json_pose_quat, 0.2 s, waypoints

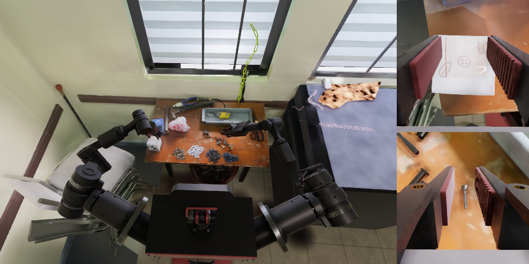R 580 -129 37, 35 53 -77, 83 -56 -1, 21. L 500 309 90, 23 1 -97, -13 -99 -4, 46. Camera -178 -2 1271, 52 3 -85, 3 -100 -1
{"right": {"position": [0.580, -0.129, 0.037], "rotation": [0.163, -0.831, -0.443, -0.296], "gripper": 0.021}, "left": {"position": [0.500, 0.309, 0.090], "rotation": [0.012, -0.991, 0.069, -0.114], "gripper": 0.046}}

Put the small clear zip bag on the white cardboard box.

{"right": {"position": [0.580, -0.129, 0.028], "rotation": [0.164, -0.831, -0.441, -0.296], "gripper": 0.023}, "left": {"position": [0.500, 0.310, 0.087], "rotation": [0.015, -0.991, 0.070, -0.113], "gripper": 0.045}}
